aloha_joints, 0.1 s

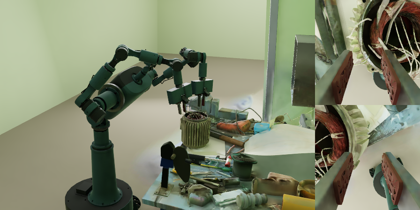R joints 98 107 110 64 0 66 53, 645 -72 229, 14 6 -99, -45 -89 -12, 27. L joints -84 96 19 -55 -136 87 -30, 715 74 231, 4 -14 -99, -45 -89 10, 27. Base. Camera 1154 -1696 884, -35 87 -34, 93 38 0
[-1.461, 1.682, 0.335, -0.959, -2.373, 1.521, -0.522, 0.31, 1.707, 1.861, 1.917, 1.124, -0.006, 1.148, 0.928, 0.32, 0.000, 0.000, 0.000]

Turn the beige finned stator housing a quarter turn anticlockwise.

[-1.461, 1.682, 0.334, -0.959, -2.373, 1.521, -0.521, 0.31, 1.707, 1.861, 1.917, 1.123, -0.006, 1.148, 0.929, 0.31, 0.010, 0.003, 0.000]
